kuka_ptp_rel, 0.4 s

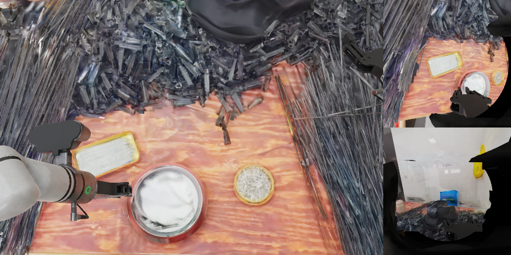R joints 12 120 -50 -87 -115 -58 120, 516 -314 250, 92 27 -29, 28 -96 -2, 62. L joints -23 -86 125 106 119 74 -235, 250 140 72, 5 -32 -95, 9 -94 32, 19. Camera 159 -5 908, 27 1 -96, 2 -100 0

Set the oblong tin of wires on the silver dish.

L: PTP_REL {A1 -20.40, A2 -10.86, A3 1.16, A4 -15.77, A5 9.09, A6 11.09, A7 -18.82}
L: GRIP(20.5)
